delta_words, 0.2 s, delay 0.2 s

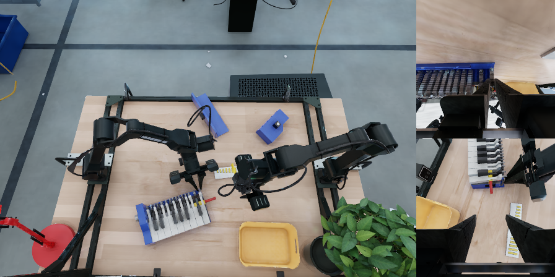R 100 874 209, -46 88 -14, -27 1 96, 54. L -52 970 235, 23 67 -70, 95 0 31, 9. Camera 1013, -1 91 42, 100 2 0

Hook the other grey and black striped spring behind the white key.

R right 0 open 1 L right 2 down 1 near 5 tipaway 0 close 9
